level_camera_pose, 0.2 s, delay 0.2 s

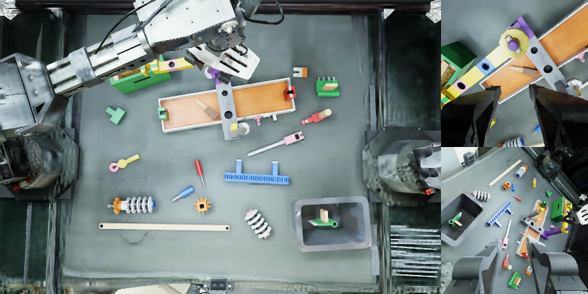R 296 376 -8, -71 71 -2, -50 -48 72, 32. L -24 535 196, -9 100 4, 86 10 -49, 33. Camera 717, 0 100 7, 100 0 0
R574594248429571498450452572032 L494634299491600504586510451033

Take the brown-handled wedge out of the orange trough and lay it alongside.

R572595249432573500449453573032 L495638295488599507597513481034
